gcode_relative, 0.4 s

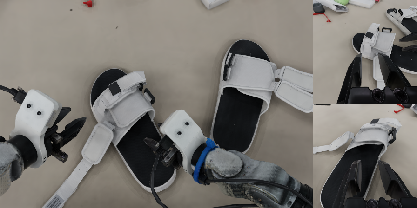R 325 9 48, 61 64 -47, 72 -69 0, 32. L 346 145 110, 67 -55 -50, -63 -78 1, 27. Camera 83 28 661, 45 -4 -89, -8 -100 0

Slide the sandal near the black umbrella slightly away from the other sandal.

T1 G91 G1 X14.6 Y-7.4 Z4.7 A3.9 B-3.4 C-8.6 S32.5
T2 G91 G1 X0.5 Y1.3 Z-0.7 A0.0 B0.2 C0.2 S27.8
